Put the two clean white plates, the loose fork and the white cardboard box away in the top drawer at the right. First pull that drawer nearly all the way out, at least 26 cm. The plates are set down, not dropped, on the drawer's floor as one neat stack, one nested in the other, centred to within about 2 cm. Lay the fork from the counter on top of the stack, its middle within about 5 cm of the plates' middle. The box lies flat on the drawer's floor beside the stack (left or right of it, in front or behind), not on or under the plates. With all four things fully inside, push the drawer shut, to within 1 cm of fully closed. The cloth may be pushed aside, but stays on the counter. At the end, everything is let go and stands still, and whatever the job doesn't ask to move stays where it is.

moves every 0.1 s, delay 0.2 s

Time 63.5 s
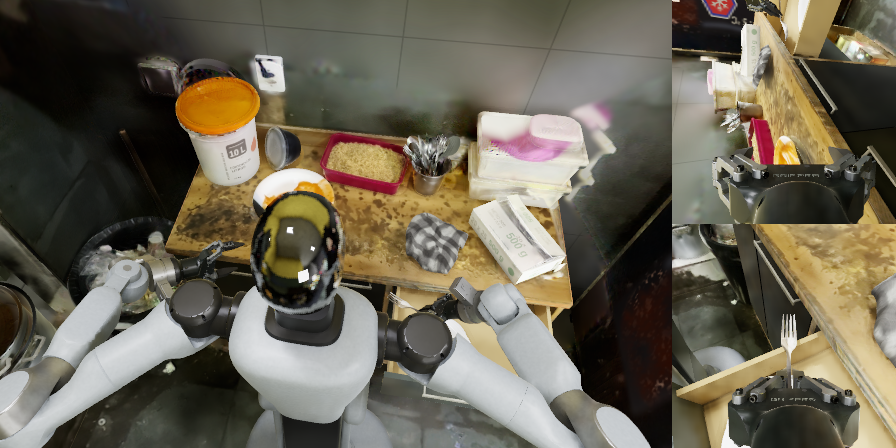C554 R555802395452581532555499584007e610715286 L434769422580537547469593480099e360711299

R511510490499498500494e494509492
R511508493500498501494
R511509491500498501494
R512509491499498500494
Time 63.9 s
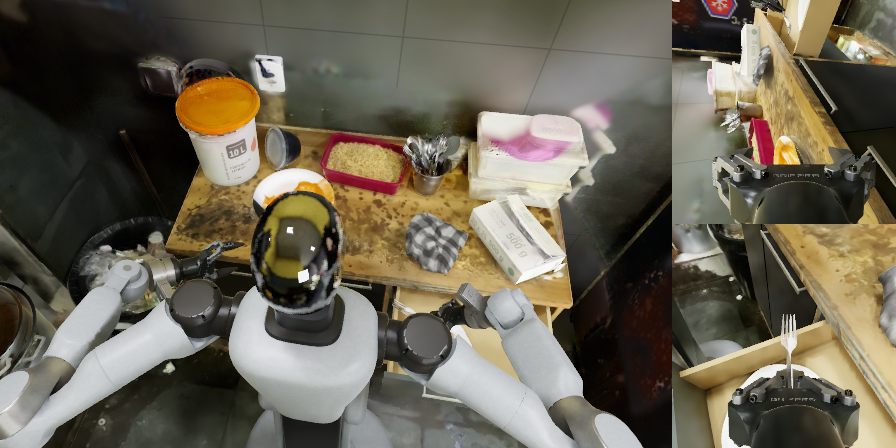C554 R558805391450581530551500586007e609716284 L434769422580537547469593480099e360711299

R510510490
R510511492499498500494e497505496
R510512491e497506496
R511511493500498500494
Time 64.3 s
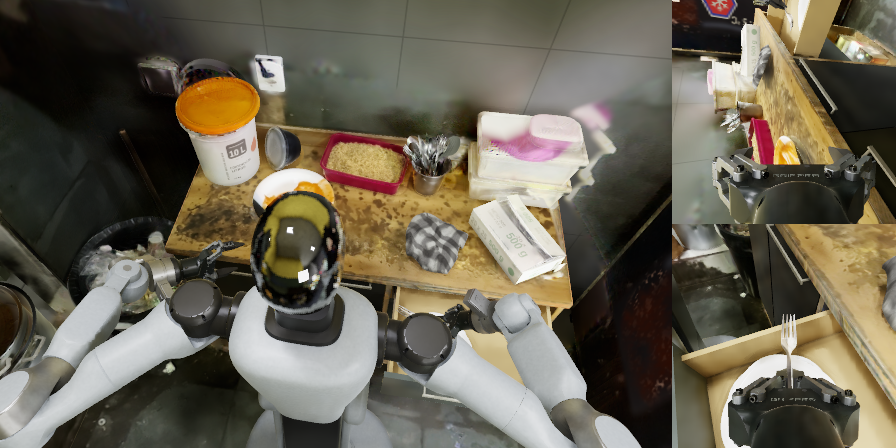C554 R562808389449581528548500587007e608716283 L434769422580537547469593480099e360711299

R510511491
R510511491499498500494
R507509492
R506512494
